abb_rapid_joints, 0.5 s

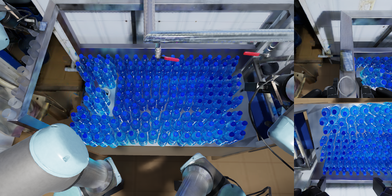R joints 44 -127 110 -95 -71 -41, 370 -379 518, 48 -3 -88, 3 100 -2, 88. L joints -57 -96 -79 -73 76 -150, 628 488 522, 44 1 -90, 1 -100 0, 35. Camera 82 2 1064, 41 1 -91, 1 -100 -1
T_ROB_R: MoveAbsJ [43.8,-127.0,109.8,-94.8,-71.1,-40.9], vmax, fine, tool0;
T_ROB_R: g_MoveTo 87.6;
T_ROB_L: MoveAbsJ [-56.7,-95.6,-78.7,-73.3,76.5,-149.7], vmax, fine, tool0;
T_ROB_L: g_MoveTo 34.8;

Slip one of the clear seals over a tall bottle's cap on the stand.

T_ROB_L: MoveAbsJ [-74.8,-97.6,-82.7,-63.5,90.5,-180.7], vmax, fine, tool0;
T_ROB_L: g_MoveTo 0.0;
